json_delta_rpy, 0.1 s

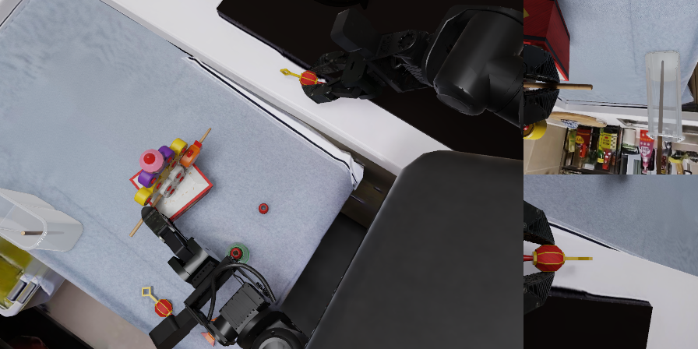R 305 -336 105, 62 15 -77, 23 -97 0, 30. L 408 37 121, 92 -18 -34, 34 0 94, 5. Camera 176 27 926, 12 -19 -97, -84 -55 0

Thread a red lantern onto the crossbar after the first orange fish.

{"right": {"position": {"x": 0.4, "y": -0.5, "z": 0.1}, "grip": 0.00}, "left": {"grip": 0.00}}
